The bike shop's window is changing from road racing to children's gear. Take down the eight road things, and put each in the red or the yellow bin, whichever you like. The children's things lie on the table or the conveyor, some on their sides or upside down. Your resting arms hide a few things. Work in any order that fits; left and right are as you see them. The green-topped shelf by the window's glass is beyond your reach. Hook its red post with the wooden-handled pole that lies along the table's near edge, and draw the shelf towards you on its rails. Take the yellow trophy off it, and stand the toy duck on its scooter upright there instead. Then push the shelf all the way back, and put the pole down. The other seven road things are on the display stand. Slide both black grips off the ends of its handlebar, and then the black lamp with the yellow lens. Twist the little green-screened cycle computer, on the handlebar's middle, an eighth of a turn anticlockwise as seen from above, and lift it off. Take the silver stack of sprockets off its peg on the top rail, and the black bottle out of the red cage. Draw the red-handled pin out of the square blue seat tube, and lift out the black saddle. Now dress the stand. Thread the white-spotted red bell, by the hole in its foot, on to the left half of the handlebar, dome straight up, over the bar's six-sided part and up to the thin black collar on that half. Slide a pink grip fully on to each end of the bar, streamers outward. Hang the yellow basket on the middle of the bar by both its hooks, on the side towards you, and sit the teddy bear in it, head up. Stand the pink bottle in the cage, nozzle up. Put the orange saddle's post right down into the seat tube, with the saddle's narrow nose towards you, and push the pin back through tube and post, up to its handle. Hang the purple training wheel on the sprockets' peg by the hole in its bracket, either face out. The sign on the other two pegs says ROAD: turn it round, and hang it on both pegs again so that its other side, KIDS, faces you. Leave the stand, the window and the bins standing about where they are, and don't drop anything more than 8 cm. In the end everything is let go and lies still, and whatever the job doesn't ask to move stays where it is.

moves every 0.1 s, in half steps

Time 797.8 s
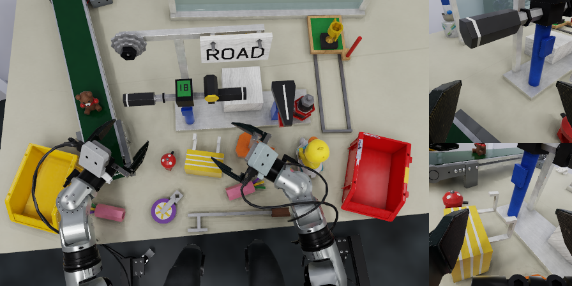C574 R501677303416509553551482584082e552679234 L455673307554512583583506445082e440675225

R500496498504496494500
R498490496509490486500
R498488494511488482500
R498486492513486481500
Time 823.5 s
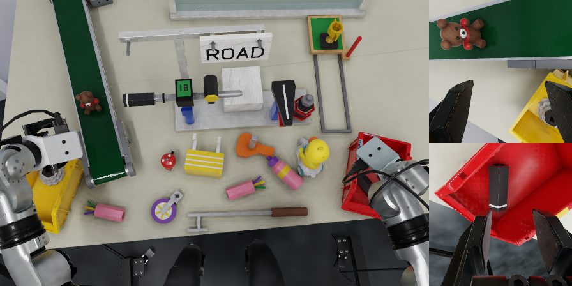C574 R585682281513597519578478559038e576634234 L425669305520582553516551415060e430647239

L609456567511512488490e528486549
L607460559506510494494e530480547
L608464553504508498500
L606478541498508504500
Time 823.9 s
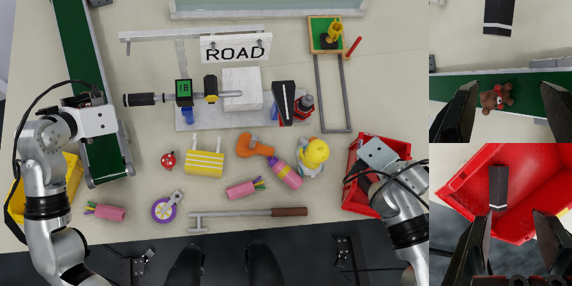C574 R585682281513597519578478559038e576634234 L445662315528579555513554417052e435644248

L591484530496508510500
L567492517493506516500
L554498510493504518500
L526500505495500514500
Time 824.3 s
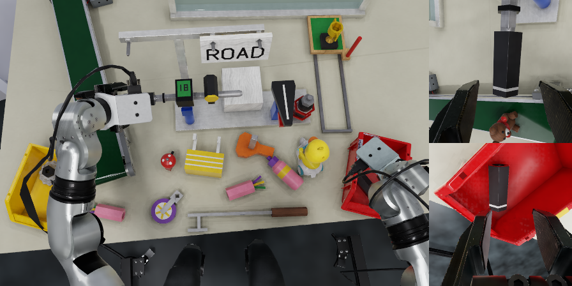C574 R585682281513597519578478559038e576634234 L457661318526583550506550414052e441642253

L512498505500500510500e506486504
L502496504e498488500
L504492504
L506494502
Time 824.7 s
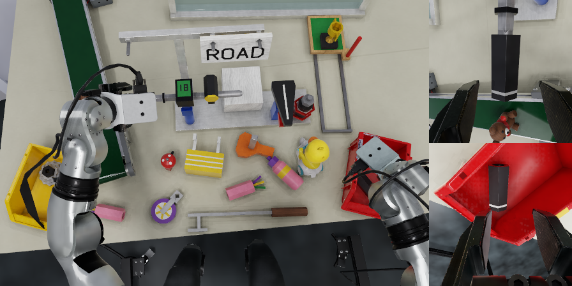C574 R585682281513597519578478559038e576634234 L458661318523584549505549413052e442641254

L504490502
L502492502
L500494504
L500496502
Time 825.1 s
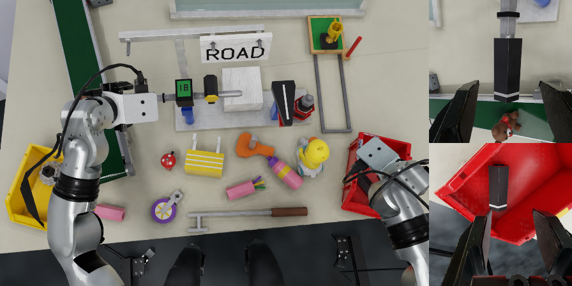C574 R585682281513597519578478559038e576634234 L458660319523583550504551414052e442641254

hold
hold
hold
L502514508
L505524514
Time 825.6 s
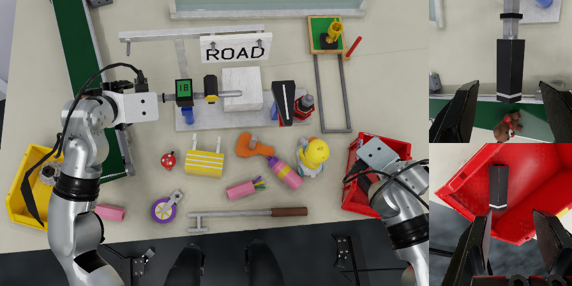C574 R585682281513597519578478559038e576634234 L459660320523583551504551414052e442641254

L503526512
L502530510
L502528508
L504528508498502500500
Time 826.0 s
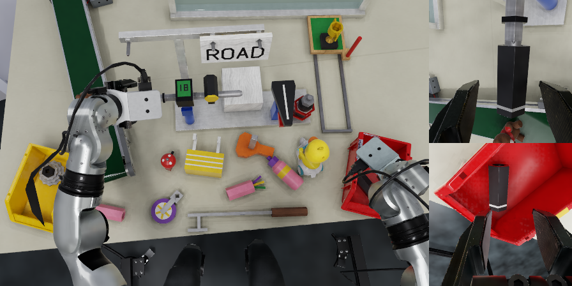C574 R585682281513597519578478559038e576634234 L459664322524583551505552415052e443642255

L502520506
L502520506
L504520506
L504522506
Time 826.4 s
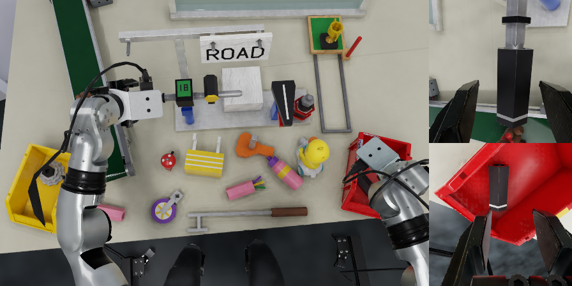C574 R585682281513597519578478559038e576634234 L460666323525582551505552415052e444643256

L504524508
L502518504498500504465
L500514500498500504465
L500508500498500502478
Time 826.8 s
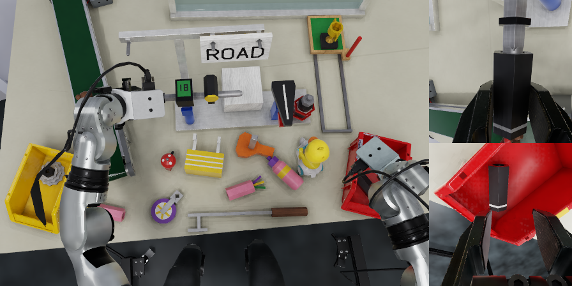C574 R585682281513597519578478559038e576634234 L460668324524583551505551414026e445643256

L500506500500500502491e498492500
L500506500498500502491
L502508500498500502491
L500506500
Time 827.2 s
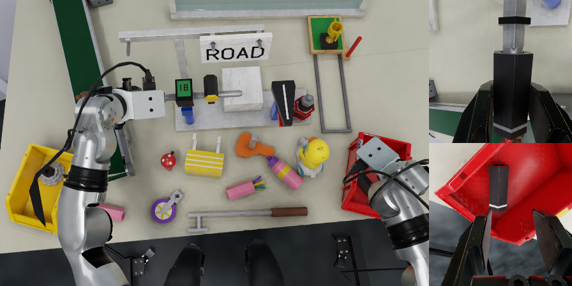C574 R585682281513597519578478559038e576634234 L460668324523583551504551414026e445642256

L500504500
L500504500
L500504500
L500504500
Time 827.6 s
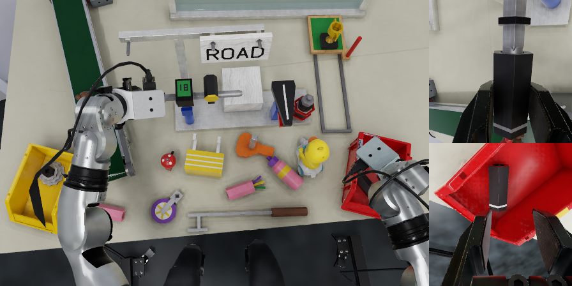C574 R585682281513597519578478559038e576634234 L460668324523583550504551414026e445642256

L500504500
L500504500
L500504500
L500504500
L500504500
L500504500
L500504500
L500504500
L482504499
L464502496
L448500496
L438500495
